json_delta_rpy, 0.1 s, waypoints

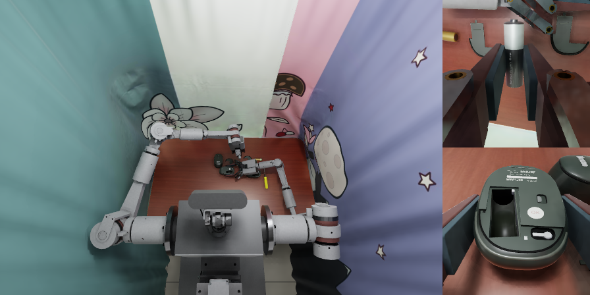R 408 -40 24, 0 92 -40, 100 0 0, 57. L 481 -112 115, 3 -15 -99, -6 99 -15, 13. Camera -102 -19 1346, 46 1 -89, 0 -100 -1

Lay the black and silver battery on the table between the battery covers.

{"right": {"position": {"x": 0.7, "y": 0.1, "z": -0.8}, "rotation": {"roll": 0.0, "pitch": -0.3, "yaw": 0.1}, "grip": 0.21}, "left": {"position": {"x": 28.0, "y": -4.1, "z": -60.0}, "rotation": {"roll": 0.2, "pitch": 1.1, "yaw": -3.2}, "grip": 0.00}}
